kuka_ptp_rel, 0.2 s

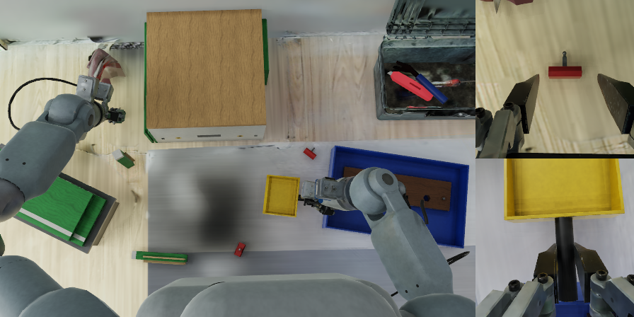R joints -78 62 13 101 -43 -21 -66, 248 -164 73, 5 30 -95, 99 -16 0, 16. L joints 22 -42 49 -60 -74 33 -1, 509 364 50, 29 -8 -95, -25 -97 0, 54. Camera 133 31 1330, 18 -1 -98, -3 -100 0

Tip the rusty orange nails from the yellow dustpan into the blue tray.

R: PTP_REL {A1 0.47, A2 1.28, A3 -0.50, A4 -2.67, A5 0.13, A6 1.33, A7 1.77}
R: GRIP(0.0)
L: GRIP(54.9)
